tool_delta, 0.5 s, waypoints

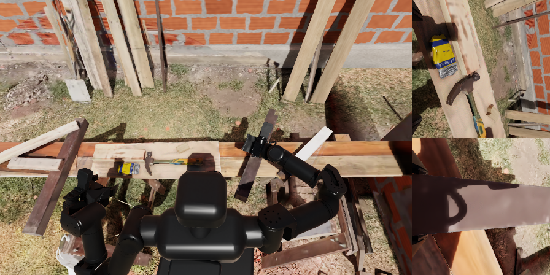R 269 1131 672, 21 87 45, 91 0 -42, 64. L -470 1015 446, 29 58 76, 92 3 -38, 105. Camera 1210, -2 83 55, 100 2 0

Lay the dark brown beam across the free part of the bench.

R498396501518500470459
